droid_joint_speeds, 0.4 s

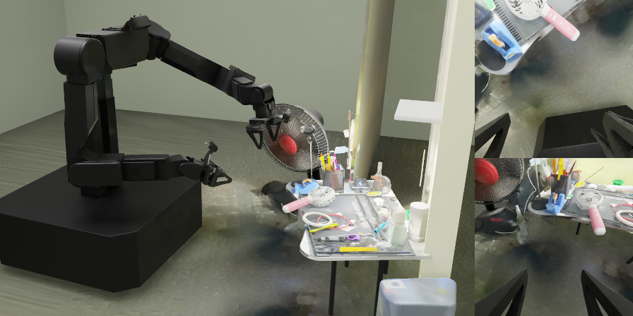R joints 1 3 23 -93 -2 20 23, 499 34 100, 67 64 -39, 69 -72 0, 57. L joints 58 -26 -69 88 57 45 -89, 615 128 215, 14 -3 -99, -18 -98 0, 99. Torso joints 277. Base. Camera 1192 -1564 806, -35 87 -34, 93 38 0

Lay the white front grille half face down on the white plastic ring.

[0.00, 0.00, 0.00, 0.00, 0.00, 0.00, 0.00, 0.42, 0.00, 0.00, 0.00, 0.00, 0.00, 0.00, 0.00, 0.01, 0.000, 0.049, -0.006, 0.000]
